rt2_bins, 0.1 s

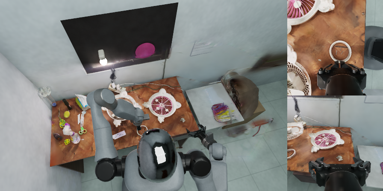R 304 -343 183, 78 22 -58, 28 -96 1, 102. L 350 70 56, 1 -1 -100, -99 -17 0, 7. Camera -110 46 1399, 50 -2 -86, -6 -100 -1

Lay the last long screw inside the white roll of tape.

0 128 128 128 128 128 128 0 126 149 128 128 128 131 240
